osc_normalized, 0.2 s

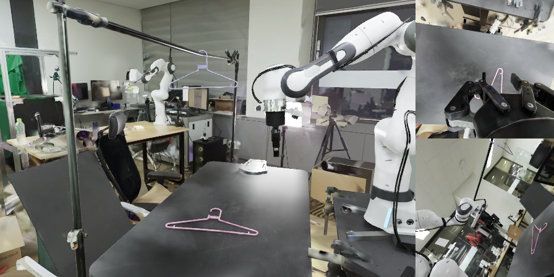R 413 18 313, -10 5 -99, -13 99 7, 61. Camera 292 1154 618, 34 -92 -21, -94 -35 0

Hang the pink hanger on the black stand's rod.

[0.094, 0.064, -0.146, -0.014, -0.014, -0.060, -0.24]
